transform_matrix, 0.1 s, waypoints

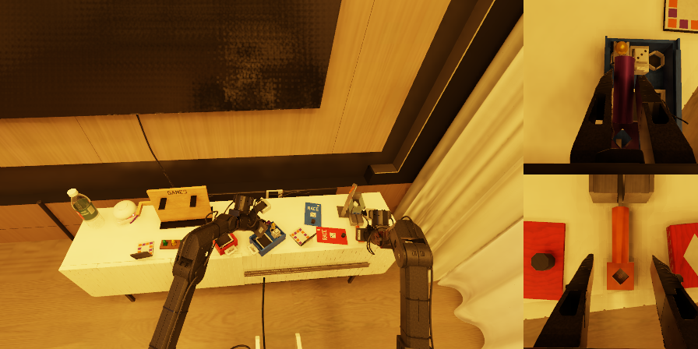R 494 -411 45, 61 -7 -79, -11 -99 0, 41. L 525 4 98, 41 -59 -70, -82 -58 1, 16. Camera -51 62 965, 70 -5 -71, -6 -100 1
right matrix: 0.785 -0.114 0.609 0.494 -0.090 -0.994 -0.070 -0.411 0.613 0.000 -0.790 0.045; gripper: 0.041
left matrix: 0.412 -0.815 0.407 0.525 -0.562 -0.579 -0.591 0.004 0.718 0.014 -0.696 0.098; gripper: 0.016

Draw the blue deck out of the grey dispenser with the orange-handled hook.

right matrix: 0.779 -0.100 0.619 0.501 -0.076 -0.995 -0.065 -0.413 0.623 0.004 -0.782 0.039; gripper: 0.040
left matrix: 0.409 -0.821 0.398 0.525 -0.573 -0.571 -0.588 0.006 0.710 0.013 -0.704 0.096; gripper: 0.000
